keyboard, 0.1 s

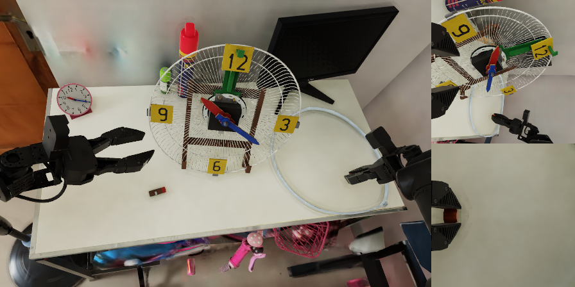R 586 861 369, -15 97 20, 80 0 59, 21. L -74 614 311, 80 36 47, 51 0 -86, 45. Camera 893, 13 87 47, 99 -14 0

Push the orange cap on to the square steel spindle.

R> s1 q4 x21
